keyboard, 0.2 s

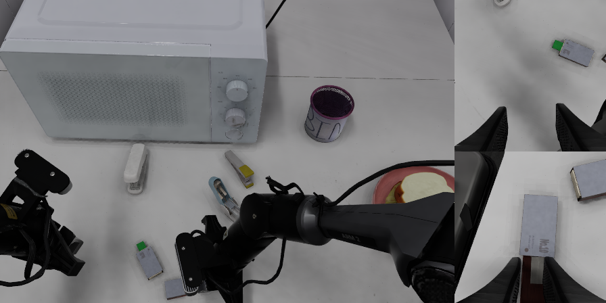R -26 681 195, -41 90 -13, -28 1 96, 19. L -227 552 219, 19 94 29, 83 0 -56, 39. Camera 708, 2 83 56, 100 -2 0

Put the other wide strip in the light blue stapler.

R> f3 x1
